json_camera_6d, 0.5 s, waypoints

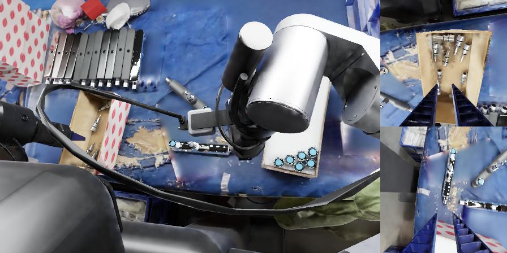R 91 22 562, -14 31 94, -7 -95 30, 29. L -300 32 711, 38 24 89, -90 -13 42, 27. Camera 707, -29 -21 -93
{"right": {"position": [0.091, 0.022, 0.562], "rotation": [-0.988, 0.019, -0.156, -0.066, -0.951, 0.303], "gripper": 0.029}, "left": {"position": [-0.300, 0.032, 0.711], "rotation": [-0.222, 0.961, -0.167, -0.897, -0.134, 0.422], "gripper": 0.027}}

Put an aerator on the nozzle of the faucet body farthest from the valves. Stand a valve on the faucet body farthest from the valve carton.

{"right": {"position": [0.213, 0.054, 0.537], "rotation": [-0.994, -0.042, 0.096, 0.075, -0.925, 0.372], "gripper": 0.029}, "left": {"position": [-0.299, 0.033, 0.716], "rotation": [-0.222, 0.961, -0.165, -0.897, -0.135, 0.422], "gripper": 0.027}}
